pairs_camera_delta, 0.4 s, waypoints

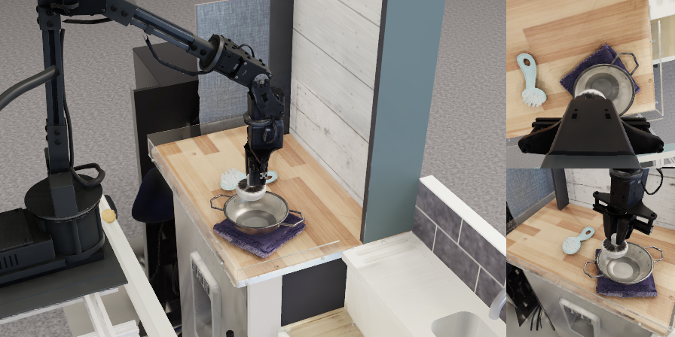R 4 8 1150, -2 84 54, 19 53 -82, 13. Camera 716, 0 -84 -54

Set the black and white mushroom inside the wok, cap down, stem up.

position x=+0 y=+13 z=-14 rotation rx=+0.0 ry=+1.7 rz=-0.8 grip=-13
